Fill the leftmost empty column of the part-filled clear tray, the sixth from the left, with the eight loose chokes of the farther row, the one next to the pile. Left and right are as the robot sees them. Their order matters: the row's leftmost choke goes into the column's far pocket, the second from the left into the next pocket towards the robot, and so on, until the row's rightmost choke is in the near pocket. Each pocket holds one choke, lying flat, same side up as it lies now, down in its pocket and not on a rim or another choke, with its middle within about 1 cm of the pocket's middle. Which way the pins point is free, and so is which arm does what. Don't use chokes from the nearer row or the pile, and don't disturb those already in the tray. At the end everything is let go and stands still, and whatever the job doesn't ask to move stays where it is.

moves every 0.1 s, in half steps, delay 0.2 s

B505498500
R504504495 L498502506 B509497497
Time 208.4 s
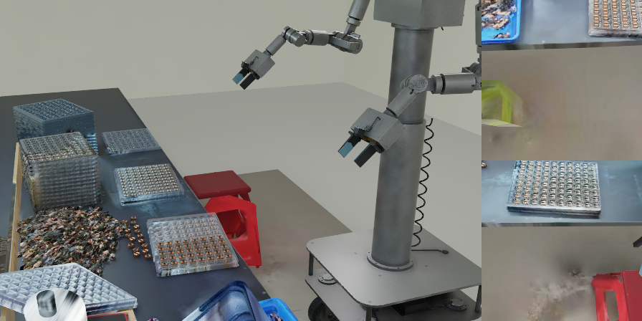C520 R500620812431569479469497595082e608580853 L580634625433569474467502594083e691583659 E500550

R504504495 L498502506 B514495495
R504504495 L499500504 B517494494
R503504497 L499500504 B518493494
R503502497 L499500504 B518493494
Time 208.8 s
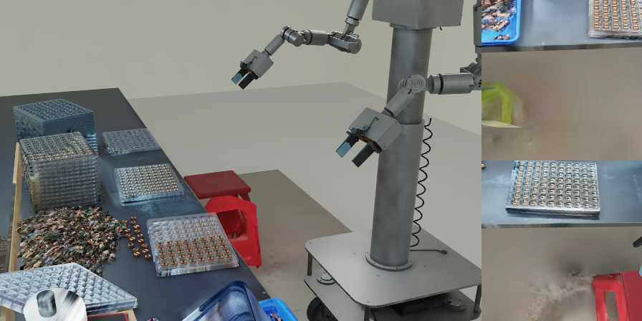C520 R498620813431569479469498595082e606580853 L578634625433569475467503594083e689583658 E500550

B518493494
B518494494
B518494494
B518494494
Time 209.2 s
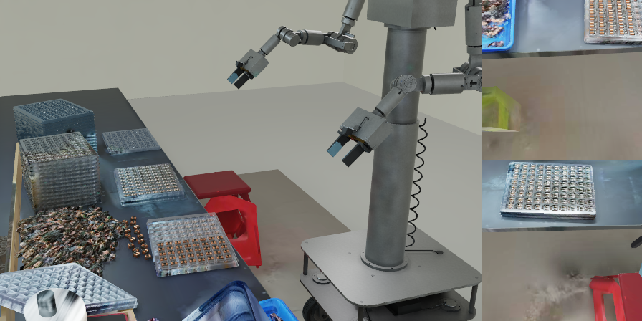C520 R494620815431569480470497595082e602580854 L571634626432569475468502595083e683583658 E500550

B518493494
B518493494
B518493494
B518493494
